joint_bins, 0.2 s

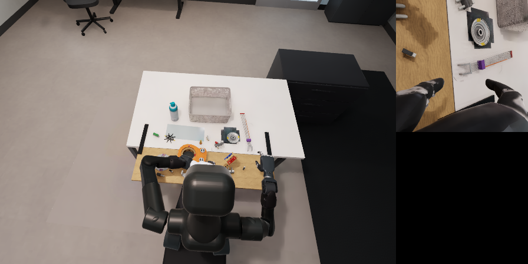R joints -8 -30 -18 -31 -54 4 36, 428 -323 176, 61 33 -72, 78 -6 63, 51, tips -17 87 169, -16 157 178, -33 104 137, -39 104 115, -53 104 115. L joints -66 30 -96 5 74 6 53, 338 -69 123, 20 -65 -73, -68 -63 38, 35, tips 42 105 149, 42 165 146, 50 116 106, 63 116 91, 86 113 82. Camera -88 29 1286, 52 3 -86, 8 -100 2

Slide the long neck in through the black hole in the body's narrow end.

128 128 128 128 128 128 128 218 128 128 128 128 128 128 128 128 128 128 128 128 128 128 128 139 132 135 122 111 130 124 72 128 128 128 128 128 128 128 128 128 128 128 128 128 128 128
